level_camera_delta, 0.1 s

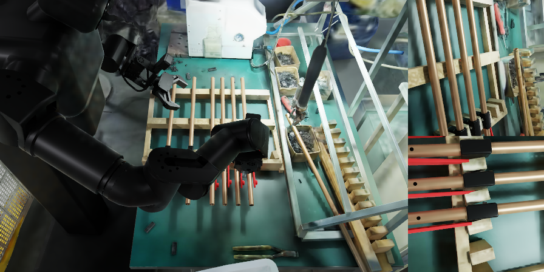R 133 924 557, 3 96 26, 99 1 -14, 13. L -71 893 838, 81 56 -17, -22 1 -98, 107. Camera 1039, 0 80 60, 100 0 0

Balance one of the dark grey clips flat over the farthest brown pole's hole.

R508505511499488499495
